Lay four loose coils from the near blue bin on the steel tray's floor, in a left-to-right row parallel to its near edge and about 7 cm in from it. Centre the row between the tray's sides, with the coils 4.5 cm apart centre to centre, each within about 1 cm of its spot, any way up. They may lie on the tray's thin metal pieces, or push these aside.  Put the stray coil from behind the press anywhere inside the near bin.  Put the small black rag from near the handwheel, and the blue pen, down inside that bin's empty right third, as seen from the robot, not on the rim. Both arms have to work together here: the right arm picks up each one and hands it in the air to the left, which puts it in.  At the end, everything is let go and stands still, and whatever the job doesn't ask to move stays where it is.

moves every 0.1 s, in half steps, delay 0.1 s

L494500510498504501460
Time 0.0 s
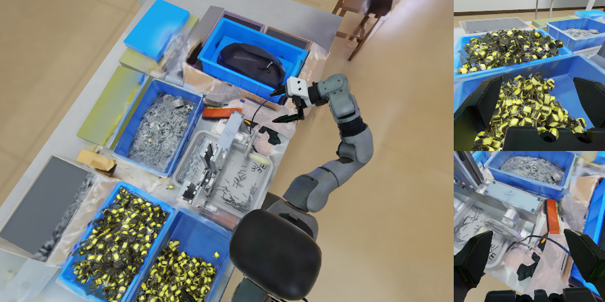C575 R534643325419559497498502600082e588632288 L461666188439525575577497564082e524675173

L490500522498508501460
L485502530497512502468
L486502532496514500487e495486480
L486502532494514501500e496482474
L488500535497516502500
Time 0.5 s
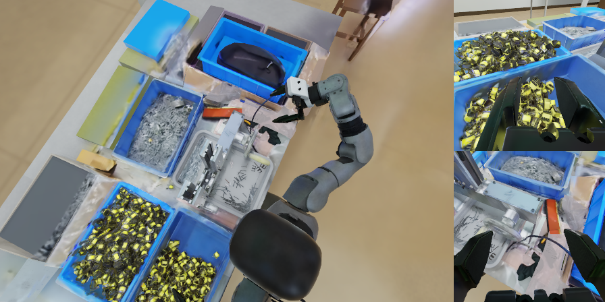C575 R534643325419559497498502600082e588632288 L459666193444528578581499558036e521675172

L488498530499512503500
L490498529498512504500
L490500529497512502500
L489500532495512503500e483490487
L488500530495512503500e482490485
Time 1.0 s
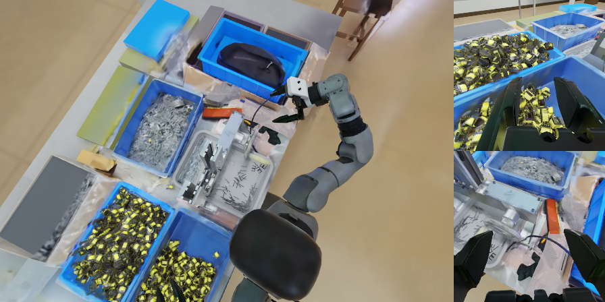C575 R534643325419559497498502600082e588632288 L456666200451528582586502551036e518673169

L490500534497514502500
L488498535497514502500
L491500528497510502500
L492502526497508502500
L490502527497510502500
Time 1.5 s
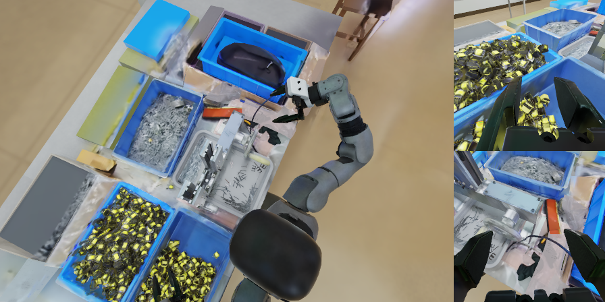C575 R534643325419559497498502600082e588632288 L454666207458530586590504543036e513672167

L491500531494512501500
L489500532492512502500
L491502531494510501500
L491502531494510501500
L490502527494508501500
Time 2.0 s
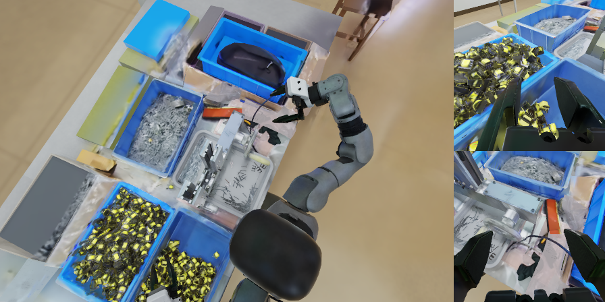C575 R534643325419559497498502600082e588632288 L452666214466533588594507534036e508671167

L490502527495510503500
L491502528495510503500
L491500531493510504500
L490500534492510502500
L489502532492510502500
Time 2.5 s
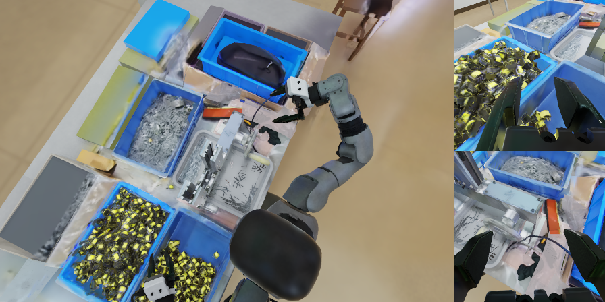C575 R534643325419559497498502600082e588632288 L451667221472536589596510526036e502670168

L491502531492510502500
L490502527494508501500
L491502528492508502500
L492502530492510502500
L493502532491510505500
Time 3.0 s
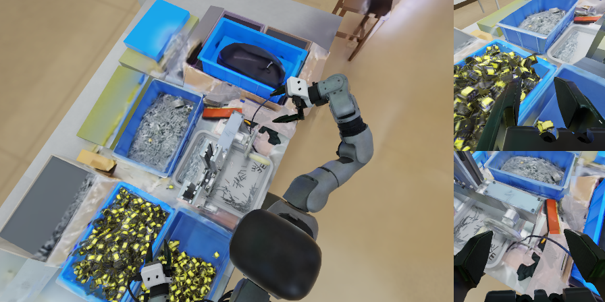C575 R534643325419559497498502600082e588632288 L450667227478540589598512518036e496668170

L491502531492510502500
L491500531490510503500
L491500531490510503500
L493502523493506504500
L494502525493506504500
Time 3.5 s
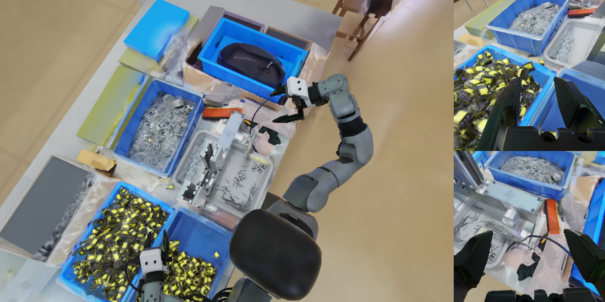C575 R534643325419559497498502600082e588632288 L449668235486545588599514508036e489666173

L493500527491506505500
L492500530490508506500
L492502530489508504500
L492502530489508504500
L491502528490508503500
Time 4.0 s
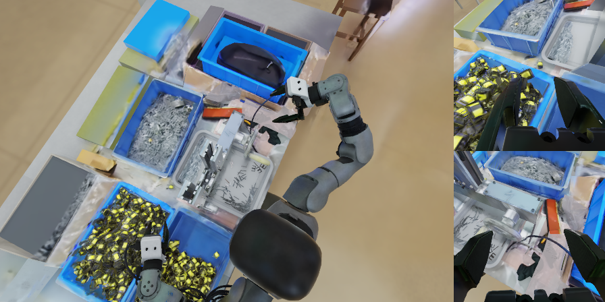C575 R534643325419559497498502600082e588632288 L448669241490550586599517501036e484664176

L493504527489508504500
L493504527487508505500
L494504529485510506500
L494506529487508505500
L492506530487508505500
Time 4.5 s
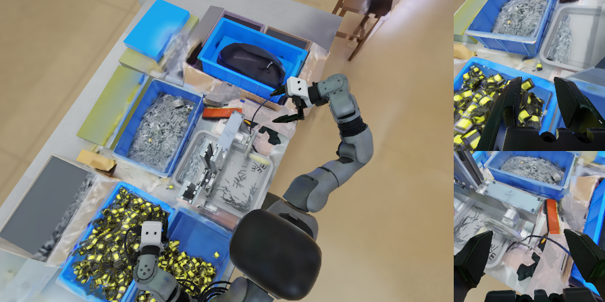C575 R534643325419559497498502600082e588632288 L447670248495559581598520492036e478660181

L493502520491506505500
L496504521489506504500
L495506524488508507500
L494506529486508508500
L494510529485508506500
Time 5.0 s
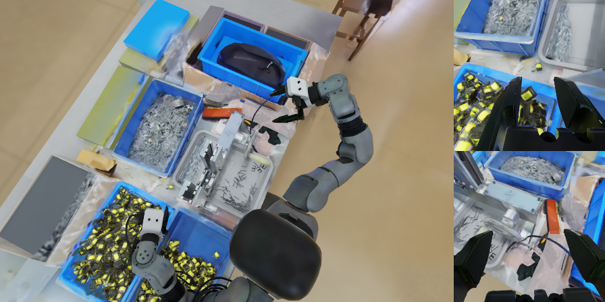C575 R534643325419559497498502600082e588632288 L447673253499566575596521484036e474658186

L495504524490506506500
L493508520487506505500
L493510520485506506500
L492512526483508510500
L494514525483508510500
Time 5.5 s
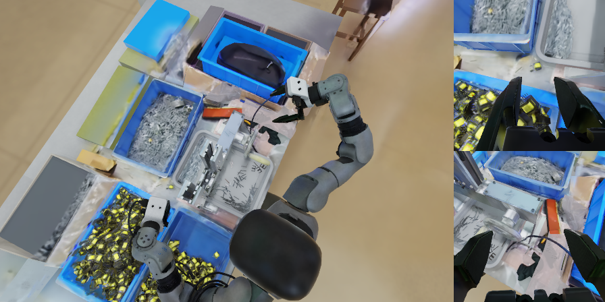C575 R534643325419559497498502600082e588632288 L448678258501575566595521475036e471655193

L493516523482508509500
L493518520482508509500
L492518519483508510500
L494516517485506509500
L493506516491504508500
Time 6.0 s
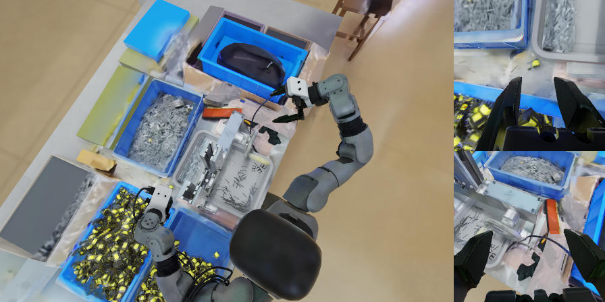C575 R534643325419559497498502600082e588632288 L448684262502583556592520467036e469653199

L492504514491504508500
L491504512491504508500
L492504514491506508500
L493504511491504508500
L493500511493504509500
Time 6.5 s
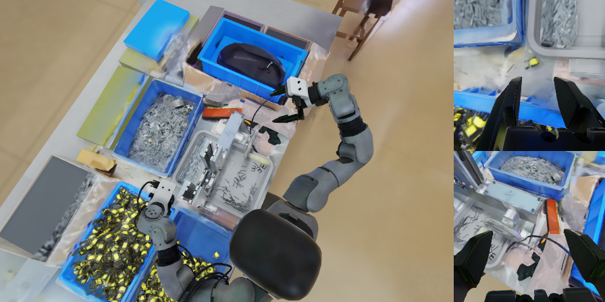C575 R534643325419559497498502600082e588632288 L448689263502589546590519461036e469653204

L493498511493504509500
L491496512495504508500
L492492514497504507500
L491492512497502507500
L493490511497502507500
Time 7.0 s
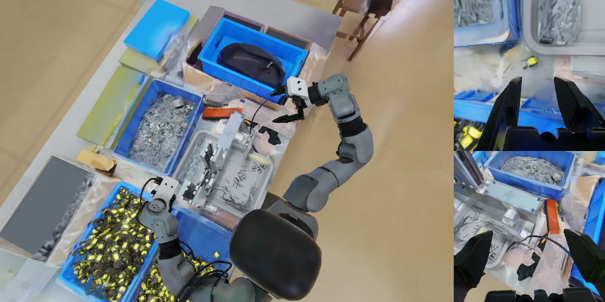C575 R534643325419559497498502600082e588632288 L448692264501591541589518458036e469652206

L492492510498502508500
L492492510498502508500
L490490511498504508500
L491490512497504507500
L490490511497504507500
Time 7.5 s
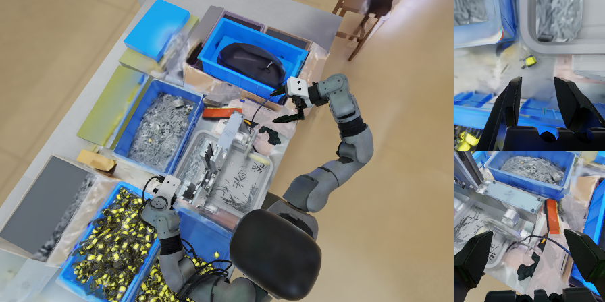C575 R534643325419559497498502600082e588632288 L448694265500593536588518455036e470652208

L493492511497502507500
L493492511498502508500
L491492512498502508500
L490490511496502509500
L490488511497502507500
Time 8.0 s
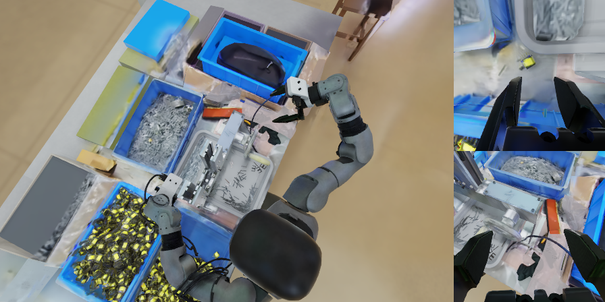C575 R534643325419559497498502600082e588632288 L449697265499595531587517453036e470652210

L492484510501502506500
L492482510
L492480510503502505500
L492482510
L492482510
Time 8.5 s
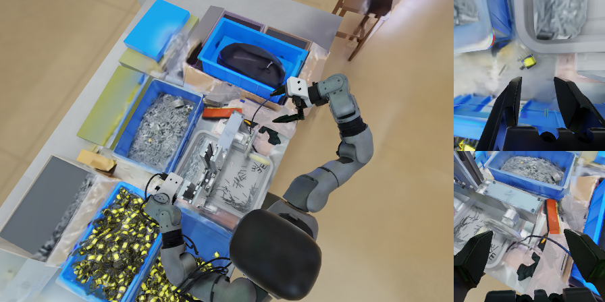C575 R534643325419559497498502600082e588632288 L448696265498595530586517452036e470652211

L493486509
L497490507
L498494504
L498496501
L498496501
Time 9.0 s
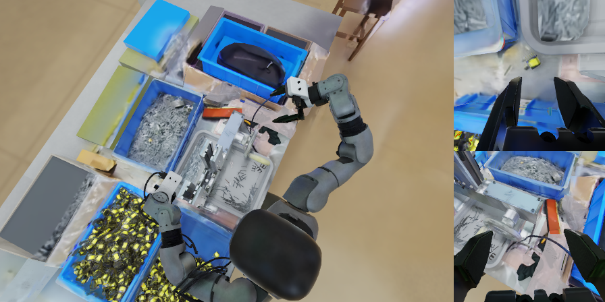C575 R534643325419559497498502600082e588632288 L448695266496595531586519452036e470651212

hold
hold
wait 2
L499508505495494496500
L494516510492488491500
L494518506490488492500
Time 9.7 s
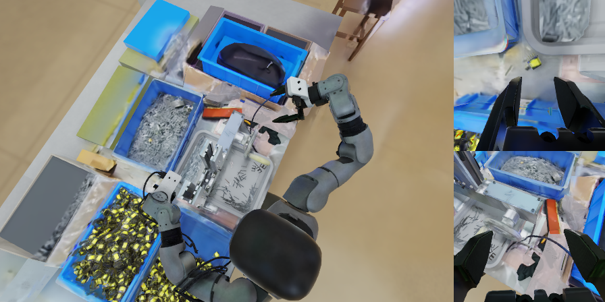C575 R534643325419559497498502600082e588632288 L447695268498595530587517454036e471650214

L494522501490488492500
L497522502489488493500
L497522507488488491500
L497522502491492493500
L498522497495496496500
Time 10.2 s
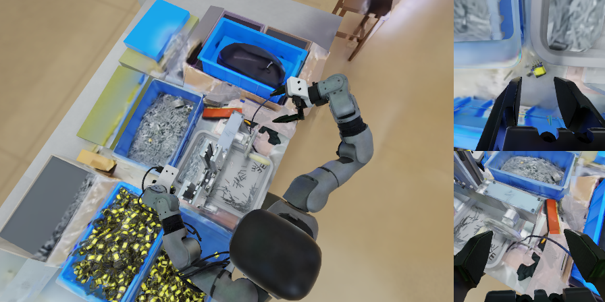C575 R534643325419559497498502600082e588632288 L446699270500597524591509461036e473649222

L500520496
L504518502
L504518502
L504516502
L501514502
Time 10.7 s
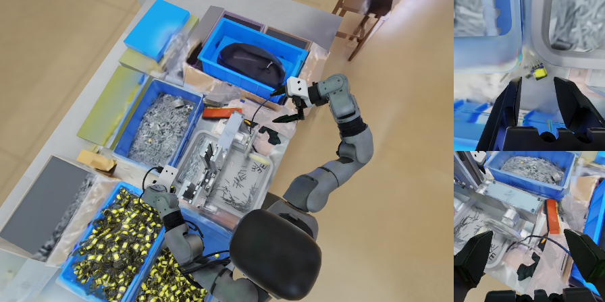C575 R534643325419559497498502600082e588632288 L446701270501597523592509461036e475649224

L503516501
L503516501
L504514502
L504516502
L503516501
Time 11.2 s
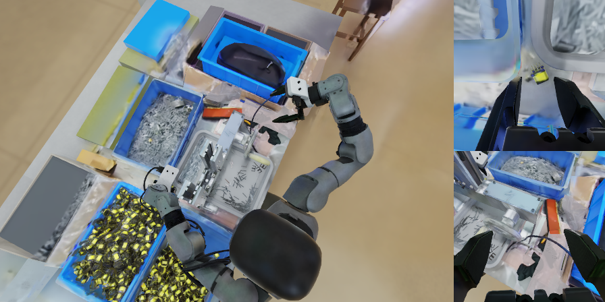C575 R534643325419559497498502600082e588632288 L446704270501597523592508461036e476650226

L501514502
L501512502
L502512503
L501506502
hold
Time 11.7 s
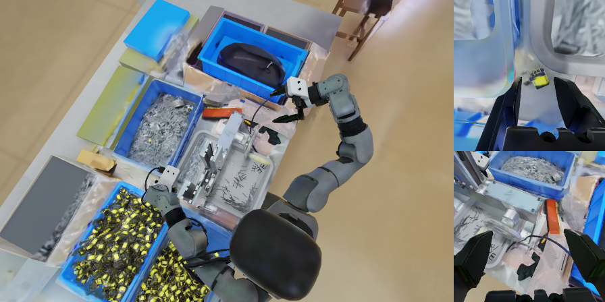C575 R534643325419559497498502600082e588632288 L447706270502597523592508461036e477650228

hold
hold
hold
hold
hold
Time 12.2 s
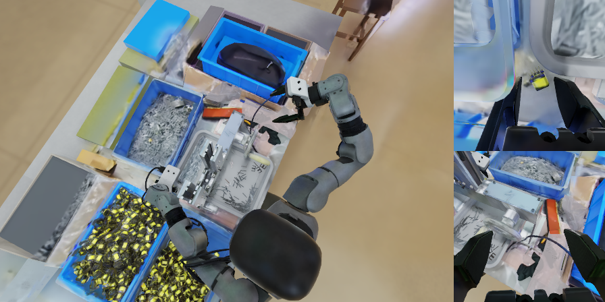C575 R534643325419559497498502600082e588632288 L446706271501597523592508461036e478650228

hold
hold
hold
hold
L500502500500500500494
L498500501500500500494
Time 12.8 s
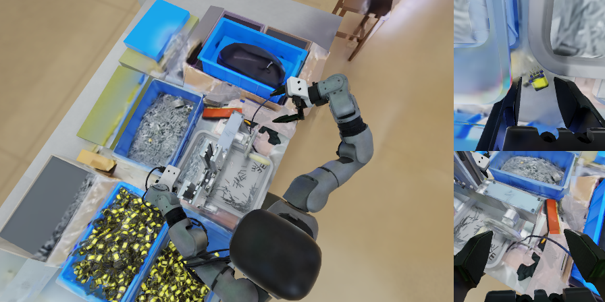C575 R534643325419559497498502600082e588632288 L446706270501597523592508461035e478650228

L500500500500500500487
L500498500500500500487
L498496501500502500487
L500502500499500498487
L500500500500500500488
